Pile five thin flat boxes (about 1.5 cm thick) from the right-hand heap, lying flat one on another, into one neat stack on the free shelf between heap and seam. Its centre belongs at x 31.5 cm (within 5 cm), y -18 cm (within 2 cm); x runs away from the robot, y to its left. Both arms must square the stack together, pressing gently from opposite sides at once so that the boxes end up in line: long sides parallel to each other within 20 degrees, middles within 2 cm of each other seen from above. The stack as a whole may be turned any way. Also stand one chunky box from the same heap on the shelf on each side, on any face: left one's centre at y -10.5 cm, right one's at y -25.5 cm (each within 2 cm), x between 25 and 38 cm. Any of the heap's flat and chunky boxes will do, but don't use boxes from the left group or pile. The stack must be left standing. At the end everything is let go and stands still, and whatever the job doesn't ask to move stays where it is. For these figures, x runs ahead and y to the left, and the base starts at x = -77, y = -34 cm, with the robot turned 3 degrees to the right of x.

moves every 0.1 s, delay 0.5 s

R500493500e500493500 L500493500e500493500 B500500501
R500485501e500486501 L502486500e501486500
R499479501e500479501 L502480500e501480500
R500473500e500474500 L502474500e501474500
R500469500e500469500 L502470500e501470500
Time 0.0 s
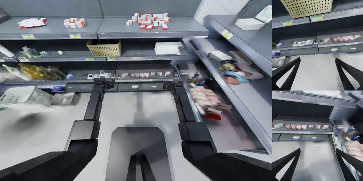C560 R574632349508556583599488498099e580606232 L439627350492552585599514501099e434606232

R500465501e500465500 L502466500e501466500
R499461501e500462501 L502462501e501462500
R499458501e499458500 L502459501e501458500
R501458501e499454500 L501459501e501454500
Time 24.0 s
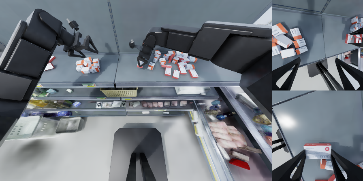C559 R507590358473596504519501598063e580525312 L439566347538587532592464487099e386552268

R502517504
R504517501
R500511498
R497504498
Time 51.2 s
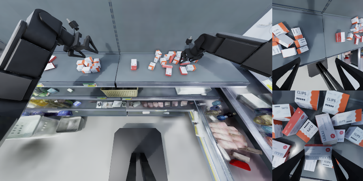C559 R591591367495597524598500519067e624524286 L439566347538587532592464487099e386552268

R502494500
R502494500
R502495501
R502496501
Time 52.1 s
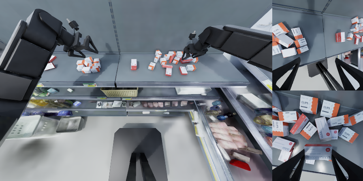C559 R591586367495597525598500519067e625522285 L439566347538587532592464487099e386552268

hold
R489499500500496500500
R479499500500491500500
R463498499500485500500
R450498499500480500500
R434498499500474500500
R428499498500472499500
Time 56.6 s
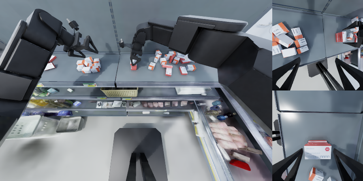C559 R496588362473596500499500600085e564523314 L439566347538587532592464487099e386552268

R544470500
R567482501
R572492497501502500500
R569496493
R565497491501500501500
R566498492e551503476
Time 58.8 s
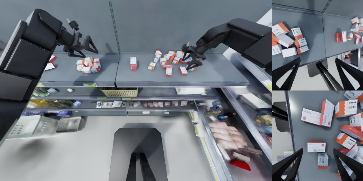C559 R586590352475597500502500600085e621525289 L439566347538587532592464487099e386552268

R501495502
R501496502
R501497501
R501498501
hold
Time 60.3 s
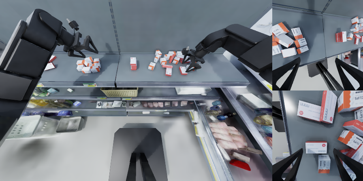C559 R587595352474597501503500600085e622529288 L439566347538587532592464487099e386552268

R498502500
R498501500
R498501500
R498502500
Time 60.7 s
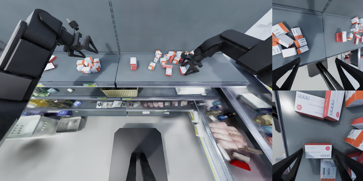C559 R588600351473596500504501600085e622531288 L439566347538587532592464487099e386552268

R498502499
R498501500
R497500500
R498500500
hold
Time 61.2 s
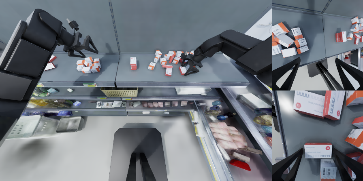C559 R588600351474596501504500600085e622531288 L439566347538587532592464487099e386552268

hold
hold
R500500500501500500495
R500501500500500500495
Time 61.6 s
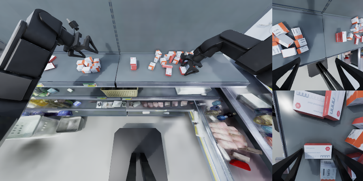C559 R587600351474596501503500600085e621531288 L439566347538587532592464487099e386552268

R500500499500500500491
R500500499500501500491
R499500498500500501491e501491501
R500499498500500500491e501489501
R507488499500500497491
R500500500500500500491 B500500500
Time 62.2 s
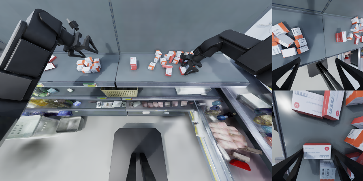C559 R587600352474597501504500600078e621530288 L439566347538587532592464487099e386552268

R500500500500500500495 B500500500
R499499499499501500495
R500498500500501501495
R500499501500501501505
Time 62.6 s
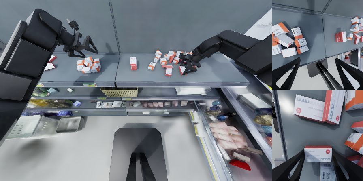C559 R585599351472596500504501600068e621530288 L439566347538587532592464487099e386552268

R500498501
R500498502
R500489501
R500479502
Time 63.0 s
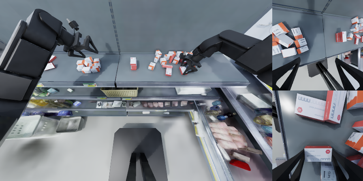C559 R586600351473596500503501600068e621529288 L439566347538587532592464487099e386552268

R493468505
R485463505
R466471506502498499500
R449481507501497499500
R435489505500495499500
R425490506501494500500
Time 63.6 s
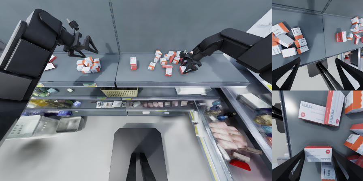C559 R583594351471596499505503600068e621526289 L439566347538587532592464487099e386552268

R427489507501495501500
R432489507501497501500
R433489508
R432489507501497500500
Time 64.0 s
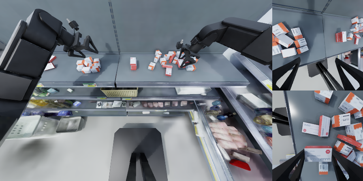C559 R568585354473596500506501600068e616520294 L439566348538587532592464487099e386552268

R435489508501497500500
R438489509
R449491511
R454491511500500500500
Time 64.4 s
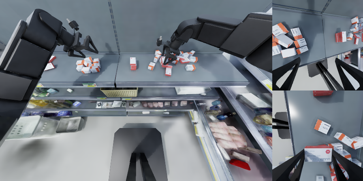C559 R541582357473596500503501600068e602519303 L439566347538587532592464487099e386552268

R458493510
R461495511
R468500509
R474505509
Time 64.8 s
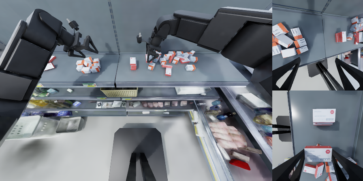C559 R516579359472596499499500600068e585518311 L439566347538587532592464487099e386552268

R486511507
R494517504
R501518502
R502517500
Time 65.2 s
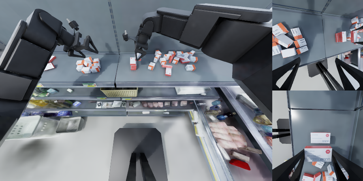C559 R500578361472596499498501600068e571518314 L439566347538587532592464487099e386552268

R500509500
R498503500
R498501500
R498502500
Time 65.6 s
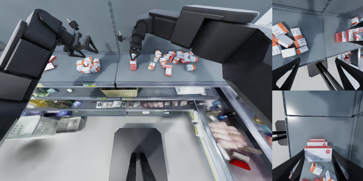C559 R496582363472596500499500600068e564519315 L439566347538587532592464487099e386552268

R499501500
R499501501
R499502500
hold
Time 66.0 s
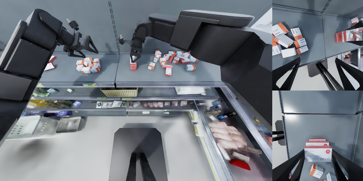C559 R496584363472596500499500600068e564520315 L439566347538587532592464487099e386552268

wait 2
R500500500500499500519 L503502501
R500500500501500500519 L507504503
R501488501501500500512 L511508505500500501493e500490507
R501476499 L516512506500500502493e501488510
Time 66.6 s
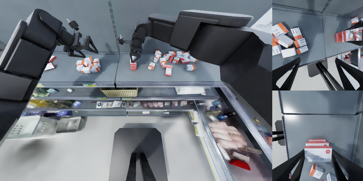C559 R496584363473596500499500600068e564520315 L439566347538587532592464487099e386552268

R504474500499508503495 L517513506499501503488
R509475504500518504495 L518512509501499502492
R516485501499521505491 L525516512500499501485e512496518
R514491498498522506491 L534519512499501501490e515495523
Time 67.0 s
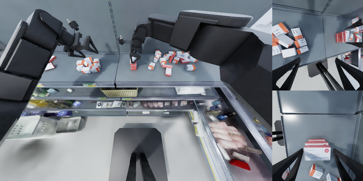C559 R496584363473596500500500600085e564520315 L441568349538586533593464488096e387551269

R510495495497522507491 L531519512499501502484
R509499493497522506491 L532520515500500502489
R511500494497523506491 L534523513499501502484
R510497495497523507491 L533521513499501501490e523501523
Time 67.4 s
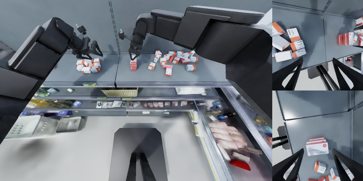C559 R499578364471596505523502597078e571519314 L447574351535588534594467490079e389550273

R510498495498523507491 L529518513500499501485e521498521
R510500496498522506491 L525516512500499502491
R509502495497521506491 L527516511500500502487
R509502496497523506491 L528516510499501502492
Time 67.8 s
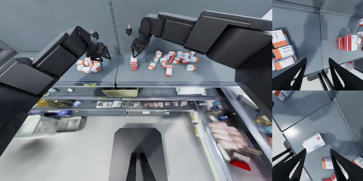C559 R504578365468594513557508582062e581523312 L458582356532589532595469490057e396551281

R509503497498523506491 L526513509500500501489
R507504497498521506491 L523511509500499501494
R506505497497521506491 L521510506500500501494
R504506497498522506491 L521510505
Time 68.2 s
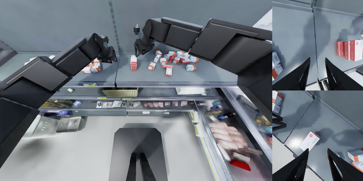C559 R508579365467592522582516556049e586528310 L467589361530589533595471492038e403552287

R499516497499513505491e496527495 L520508503
R491527495499502503493 L518508502
R491531496 L517508501
R495527500 L515508500
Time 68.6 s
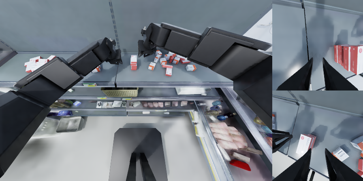C559 R512582366471591530595523523034e587534308 L475595363528590533596473493027e411555291

R498519502 L514506500
R498516502 L512506500
R498508502 L509505499
R500503502 L506504499
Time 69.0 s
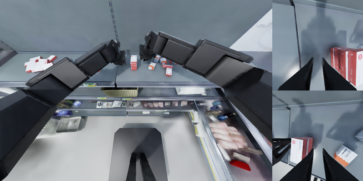C559 R511591364470590532595527512024e586543307 L481597365528590534596473493025e415556294

R501499502 L505503499
R501499502 L505503499
R501499502 L505503498
R501499502 L505503499
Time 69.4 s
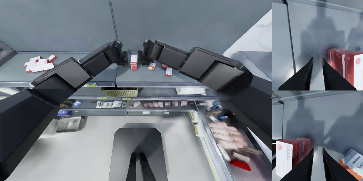C559 R510597364470590532595528511024e584547306 L484598365528590534596473493025e418557295

L505503498
L502502499
hold
hold
hold
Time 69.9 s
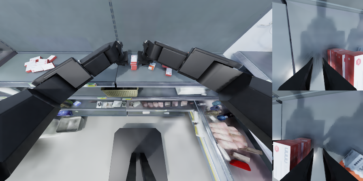C559 R510597365470590532596528511024e584547306 L484598365528590534596473492025e418557295

R497499500 L503501500
R493499500 L507501500
R491499500 L510500500
R491498500 L511499499
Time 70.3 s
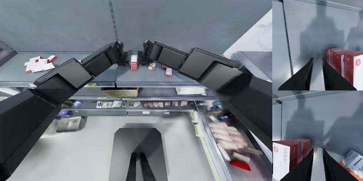C559 R510597365470590533596527511024e583547306 L485599365528590534596473492025e419557295

R494498501 L508498500
R495498502 L506498501
R494499501 L505497502
R494499500 L506498501
R496498500 L506498501
R497498500 L505498501
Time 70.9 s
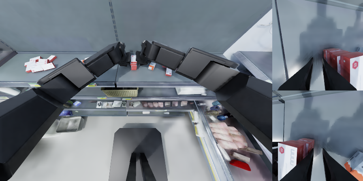C559 R507598365470590532595528511024e581548306 L488599364528590533596473492025e421558296

R497498499 L505498501
R497498499 L505498501
R497498499 L504498500
R497498499 L504498500
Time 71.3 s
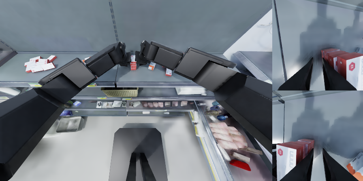C559 R506598365470590532595528511024e580548307 L489599365528590533596473493025e422558296

R497498499 L504498500
R497498499 L504499500
R497498499 L503499499
R498498500 L503499499
R498499500 L503499500
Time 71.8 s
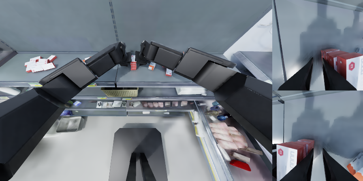C559 R506598365471590532596528510024e580548307 L489599365528590533596473493025e422558296

R498499500 L503499499
R498499500 L503499499
L503499499
L503499499
R499499500 L503499499
L503499499
R498499500 L504499499
R496499500 L506499499
R497499500 L506498499
R497499499 L506498499
R497499499 L505498499
R497499498 L505499498
R497499498 L505499498
R497499498 L505499499
R497499498 L505498499
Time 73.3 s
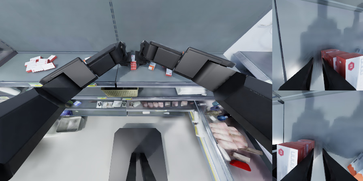C559 R505598366471590533596527509023e579547307 L489599365527590533596473494024e422558297

R497499498 L505498499
R497499498 L506498498
R497499498 L506498498
R497499498 L505499498
R497499498 L505499499
R497499499 L505498499
R500499498 L503498499
R502499498 L501498498
R505499499 L498498499
R507499499 L495498499
R512499499 L490498499
R515499499 L485498499
R521491499500499500500 L473492498
R526483500500499499500 L464487498
R529480502501490496510 L446479494501498499500
R533483505503482493510 L434472491501497498500
R539491506503481491515 L426466485501497497500
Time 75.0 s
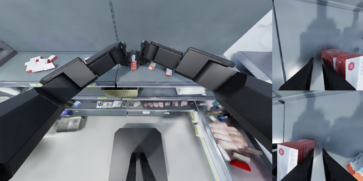C559 R506597365470590533595527511023e581546307 L490599365528590534596473491024e421557296

R540495504502480490511 L426466479501497497500
R539495505502481490515 L428465476502498497500
R540494508503483490510e521485494 L429464475502499497500
R541495509503484491513e520487493 L432466478502498498500
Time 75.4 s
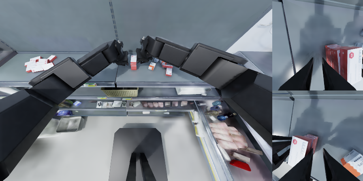C559 R508590363466590528591525532032e586541307 L479593362531589532595471488024e411555291

R539497507502484493509 L434468479501497498500
R540494510502485492513 L442471480501497498500
R540495510502486491509 L444474482502497499500
R540500509502490493510 L452478483501497500500e474471465
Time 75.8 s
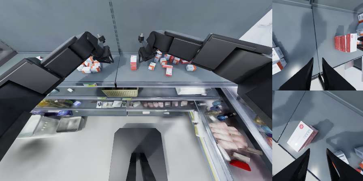C559 R514586361468593519574512566050e593533306 L457581352538587531593465486024e393549278

R540505508502493494506 L455482485501496501500e477470468
R536514508501499495500 L463491489501497503500
R527519509500505497500 L473496493501497502500
R520515506499505498500 L482499496
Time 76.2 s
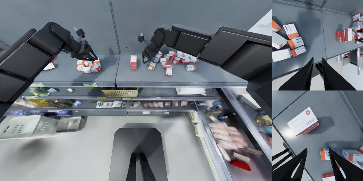C559 R520584360470595512549505587065e596528306 L439571345543585531590460484024e381542264

R519511503499504498500 L482498496500497501500
R519508503499504499500 L482496497500496501500
R517506503499504499500 L481496497500496502500
R516506503499504499500 L482496497500496502500
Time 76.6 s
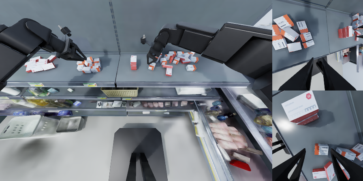C559 R526586361474596512540500591070e597526306 L431569341543585531590460484024e376536257

R517506503499504499500 L482496497500496502500
R515505502499504499500 L487496498
R512503502499503499500 L494497500
R505500501 L498499500
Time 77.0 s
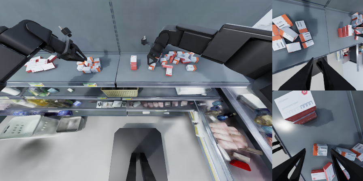C559 R526587361474596512540500592070e597526305 L431570341544585530590459484024e375536256

L498499500
hold
hold
hold
